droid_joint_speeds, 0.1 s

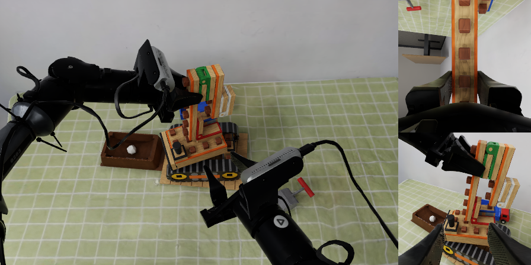R joints 78 71 -39 85 -49 -63, 227 -16 271, 84 47 -28, 49 -87 1, 45. L joints -10 97 -79 -69 58 89, 383 36 281, 27 -85 -45, 95 31 -2, 31. Camera 13 -3 711, 54 5 -84, 1 -100 -5

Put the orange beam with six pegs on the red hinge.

[0.00, 0.00, 0.00, 0.00, 0.00, 0.00, 0.54, 0.14, -0.04, 0.28, -0.41, 0.10, 0.48, 0.80]
